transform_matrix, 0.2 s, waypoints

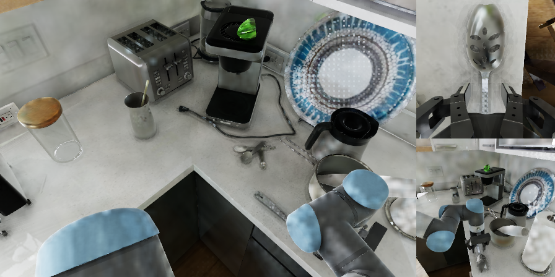R 529 -43 30, -1 -7 -100, -100 0 1, 45. Camera 141 6 760, 45 46 -77, 71 -70 0
matrix: 0.004 -1.000 -0.006 0.529 -0.997 -0.004 -0.071 -0.043 0.071 0.006 -0.997 0.030; gripper: 0.045

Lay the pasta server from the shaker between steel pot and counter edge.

matrix: 0.004 -1.000 -0.005 0.525 -0.997 -0.004 -0.071 -0.043 0.071 0.005 -0.997 0.068; gripper: 0.066
